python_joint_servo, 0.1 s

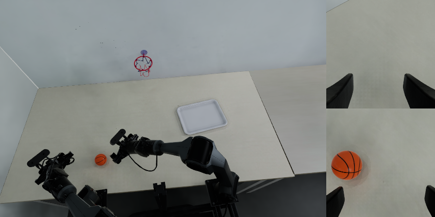R joints 60 116 -71 5 6 8, 225 173 89, 28 62 -73, 80 -57 -17, 99. L joints 48 42 -17 -16 25 17, 161 444 147, 52 48 -71, 68 -73 0, 61. Camera -124 -31 976, 54 -3 -84, -8 -100 -2
right.servo_j([1.042, 2.022, -1.242, 0.087, 0.100, 0.148])
right.gripper.move(0.099)
left.servo_j([0.830, 0.735, -0.302, -0.283, 0.431, 0.298])
left.gripper.move(0.061)

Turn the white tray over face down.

right.servo_j([0.939, 1.839, -0.902, 0.119, -0.184, 0.310])
left.gripper.move(0.060)
